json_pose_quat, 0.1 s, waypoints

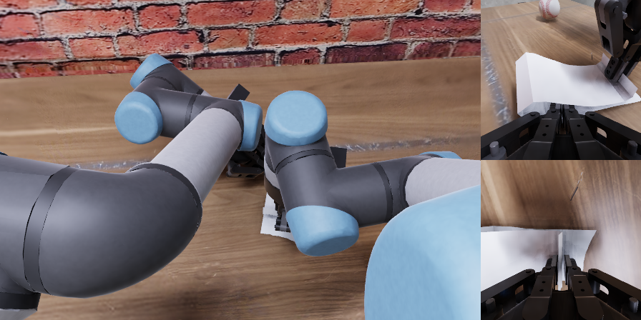R 596 -77 39, 18 -5 -98, -94 27 -18, 8. L 695 -75 21, -46 -72 -51, -84 54 -1, 1. Camera 93 60 799, 63 -8 -77, -12 -99 0
{"right": {"position": [0.596, -0.077, 0.039], "rotation": [0.056, -0.599, 0.796, -0.072], "gripper": 0.008}, "left": {"position": [0.695, -0.075, 0.021], "rotation": [0.432, 0.413, -0.765, 0.240], "gripper": 0.001}}

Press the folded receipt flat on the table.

{"right": {"position": [0.595, -0.076, 0.034], "rotation": [0.056, -0.600, 0.795, -0.070], "gripper": 0.000}, "left": {"position": [0.695, -0.074, 0.019], "rotation": [0.434, 0.414, -0.764, 0.238], "gripper": 0.000}}
